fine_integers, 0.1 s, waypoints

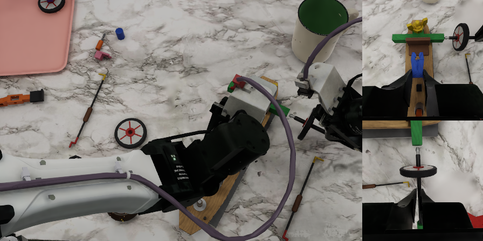R 264 -235 74, 30 39 -87, 87 -49 9, 8. L 258 -66 98, 76 -40 -50, -47 -88 0, 19. Camera 1 -1 697, 41 6 -91, 4 -100 -5
26427,-23504,7431,-24642,-14861,-7070,770,25815,-6629,9778,24578,-6154,14157,1889

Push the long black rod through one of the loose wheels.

26720,-23127,7445,-24543,-14947,-7017,0,25761,-6627,9832,24536,-6154,14168,480
